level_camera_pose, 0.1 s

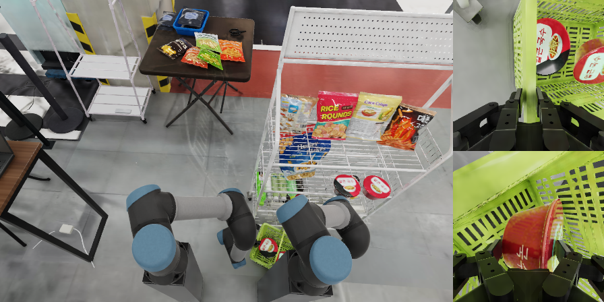R 456 1731 342, -39 88 -25, -75 -47 -47, 69. L 209 1661 409, 34 93 -17, 83 -38 -41, 17. Camera 1849, 2 83 56, 100 -2 0
R614933335461588475425453453069 L552915352534593483583462459017

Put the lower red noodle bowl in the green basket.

R614934335461589475425454452029 L552915352534593483583462459000
